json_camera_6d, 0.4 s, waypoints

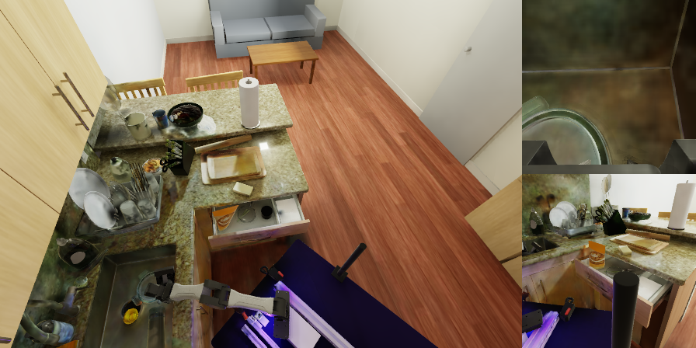R -513 591 1332, -34 -17 93, 94 -10 32, 40. Camera 1426, 0 -62 -78
{"arm": {"position": [-0.513, 0.591, 1.332], "rotation": [-0.036, -0.980, -0.194, 0.941, -0.099, 0.323], "gripper": 0.040}}

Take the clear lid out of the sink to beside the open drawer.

{"arm": {"position": [-0.515, 0.596, 1.328], "rotation": [-0.041, -0.982, -0.186, 0.941, -0.101, 0.322], "gripper": 0.033}}
